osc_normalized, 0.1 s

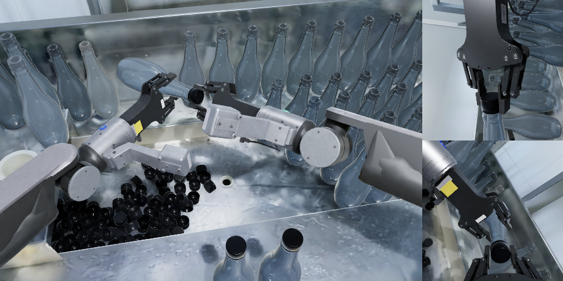R 587 -31 295, 73 66 -18, 53 -37 76, 29. L 638 17 282, 74 -68 -2, -11 -8 -99, 37. Camera 107 26 746, 63 -11 -77, -16 -99 0

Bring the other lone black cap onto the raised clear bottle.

[0.001, 0.002, -0.003, 0.200, 0.172, -0.050, 0.40, -0.004, -0.003, 0.000, 0.000, 0.000, 0.000, 1.00]
